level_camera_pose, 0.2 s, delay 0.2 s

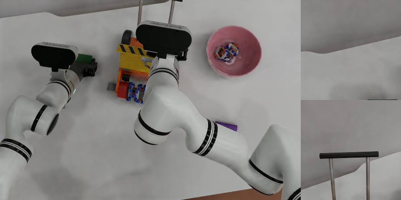R 42 773 341, 9 71 70, 99 1 -15, 44. L -183 930 353, 11 76 64, 99 -1 -16, 42. Camera 975, 0 97 25, 100 0 0
R511693335509571570599501485044 L454732338511576564599499484042

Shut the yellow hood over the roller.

R506700338514571569598501480045 L454732338511576564599499484000
